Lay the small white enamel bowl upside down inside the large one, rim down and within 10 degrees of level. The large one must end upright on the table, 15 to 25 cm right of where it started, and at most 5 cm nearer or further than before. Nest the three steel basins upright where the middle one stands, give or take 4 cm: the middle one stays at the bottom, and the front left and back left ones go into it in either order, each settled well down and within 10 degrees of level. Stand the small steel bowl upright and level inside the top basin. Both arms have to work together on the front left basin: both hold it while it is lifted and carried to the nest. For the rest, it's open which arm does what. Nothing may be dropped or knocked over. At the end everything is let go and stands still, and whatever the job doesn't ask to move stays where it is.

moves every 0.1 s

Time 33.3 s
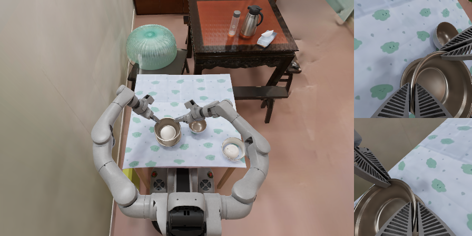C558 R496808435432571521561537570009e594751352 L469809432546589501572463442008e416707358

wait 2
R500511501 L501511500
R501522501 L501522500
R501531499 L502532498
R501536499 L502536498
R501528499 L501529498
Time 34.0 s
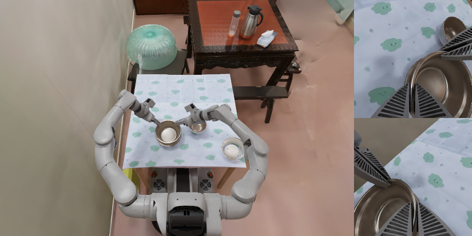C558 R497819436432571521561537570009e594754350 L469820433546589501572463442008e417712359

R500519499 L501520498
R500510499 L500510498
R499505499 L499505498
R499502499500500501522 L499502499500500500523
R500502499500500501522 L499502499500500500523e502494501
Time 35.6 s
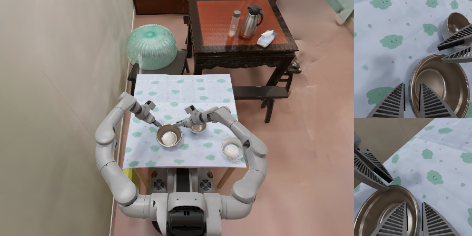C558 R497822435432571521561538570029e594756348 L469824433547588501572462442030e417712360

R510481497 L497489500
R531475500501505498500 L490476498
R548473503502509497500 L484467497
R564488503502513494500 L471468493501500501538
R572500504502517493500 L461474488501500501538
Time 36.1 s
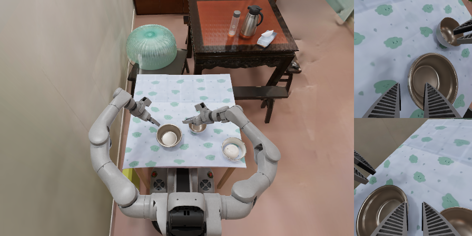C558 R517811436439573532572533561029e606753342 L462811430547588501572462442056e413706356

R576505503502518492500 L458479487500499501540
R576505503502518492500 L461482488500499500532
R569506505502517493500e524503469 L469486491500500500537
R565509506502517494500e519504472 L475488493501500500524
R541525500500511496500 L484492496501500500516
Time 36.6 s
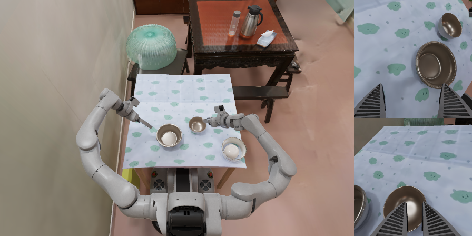C558 R550814439460577550590522537029e619753328 L447804425547588501572462442114e404701349

R522529502500506498500 L488496497500500500508
R509523503 L494498498e501492499
R503518502 L497499500e502492499
R500509502 L500495505
R499503501 L500498502
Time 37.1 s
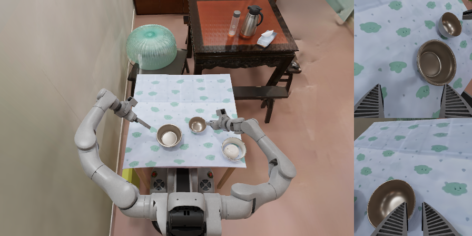C558 R554822439463578551592521534029e619756325 L444803425547588501572462442119e404699348

hold
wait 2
R498507506
R495513510
R490516513
R488517516
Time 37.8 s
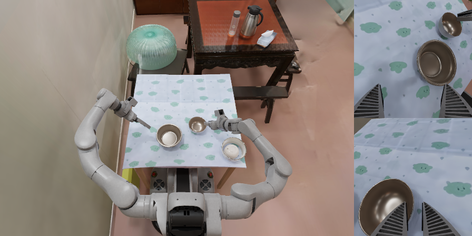C558 R552829443464578551592521534029e616759327 L444803425547588501572462442119e404699348

R489512514501500500500
R492505510
R496500506501500500493
R498497504501500500493
R500497503501500500474
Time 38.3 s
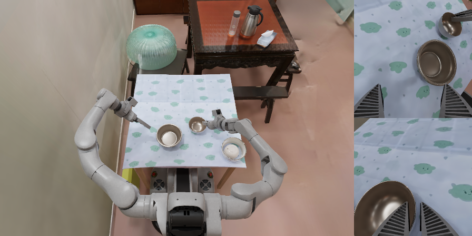C558 R550832445464578551592521534013e613761329 L444803425547588501572462442119e404699348

R500497503501500500479
R500498502
R500498502
R500498501
R500498501
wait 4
R500489500
R500478500
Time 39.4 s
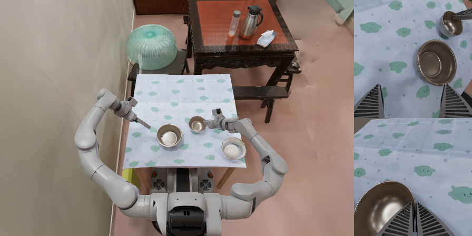C558 R549829446463577552592521534004e613760330 L444803425547588501572462442119e404699348

R499458500
R498444499
R484448495500497499496
R472460490499494499496e491490517
R452478483500490500496
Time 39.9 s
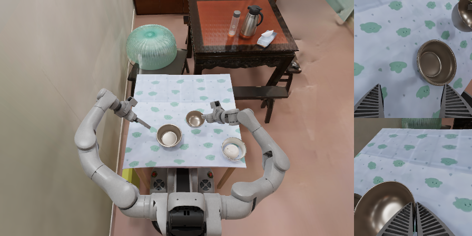C558 R541807443461578549590520538004e612754336 L444803425547588501572462442119e404699348

R439491479500488500496
R432499474499488500496
R431498475500488500496
R431499475500487501496
R432498475500487501496
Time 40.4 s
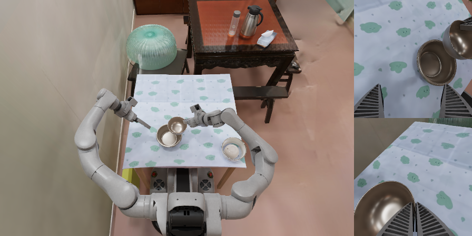C558 R508807432452578540580521556004e601756344 L444803425547588501572462442119e404699348

R445500480500490500496
R457502485500492500496
R477506492500495500496
R490509495e500497502
R498508497e504496500
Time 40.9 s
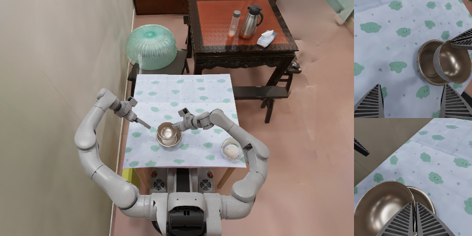C558 R494810426448578535574521564004e594757348 L444803425547588501572462442119e404699348

R500499502
hold
hold
hold
R500509499
R501517499
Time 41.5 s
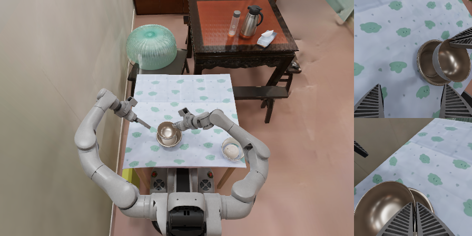C558 R494811427448578536574520564004e595757347 L444803425547588501572462442119e404699348

R502529498
R502536497
R502536496
R502533497
R501524497
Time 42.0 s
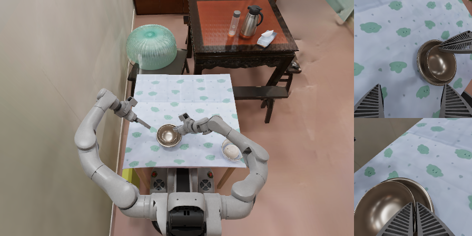C558 R494825427448578536574520564004e595763343 L444803425547588501572462442119e404699348

R501517497
R501510498
R501506498
R500504499500500500514
R501503499500500500512
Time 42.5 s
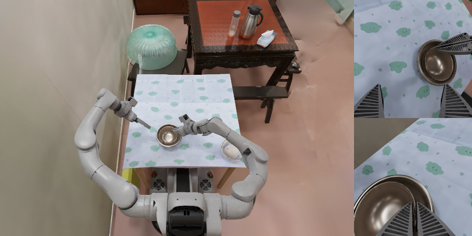C558 R494827427448577536574520564010e595764343 L444803425547588501572462442119e404699348

R501503497499500499510
R500504497
R500503498
hold
hold
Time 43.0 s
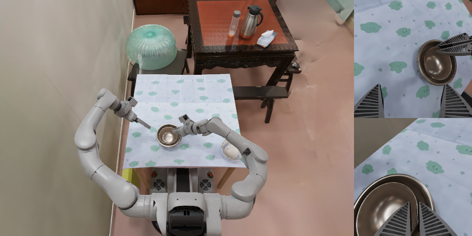C558 R494828427448578535574520564014e596763342 L444803425547588501572462442119e404699348

R506491496
R511480493
R523468488501500500540
R534463482501500500540
R540469480501500500540
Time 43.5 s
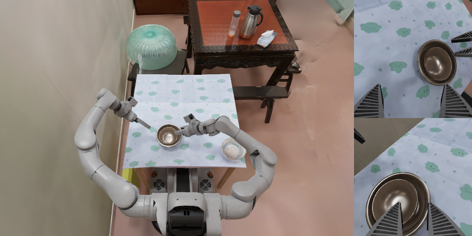C558 R503815420447577535574521564057e604759339 L444803425547588501572462442119e404699348

R541476479501500500540
R530486483500500499540
R520493489500501499540
R509495496500500500526
R503498500500500500511
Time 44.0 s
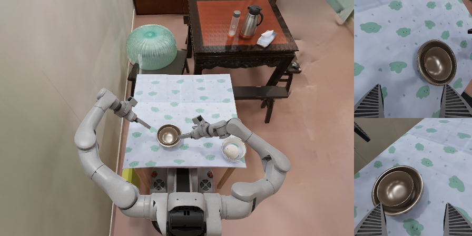C558 R514809413447578535574521564118e615755332 L444803425547588501572462442119e404699348

R501499501
R501498502
R500498502
R500498501
R500498501
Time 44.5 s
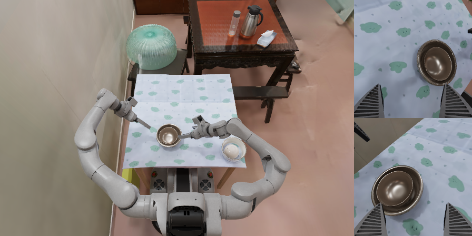C558 R514809413448578535574521564119e615755332 L444803425547588501572462442119e404699348

hold
hold
hold
hold
hold
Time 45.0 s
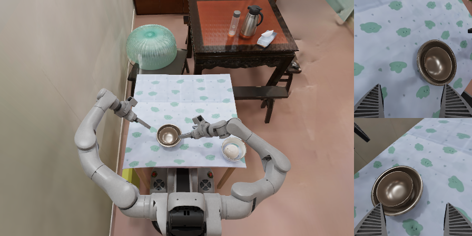C558 R514809413448578535574521564119e615755333 L444803425547588501572462442119e404699348

hold
hold
hold
hold
hold
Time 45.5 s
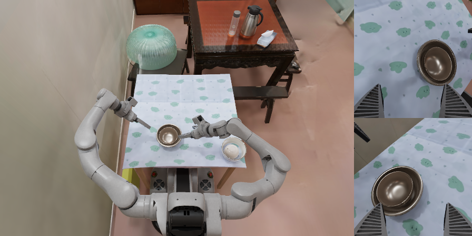C558 R514809413448578535574521564119e615755333 L444803425547588501572462442119e404699348

done
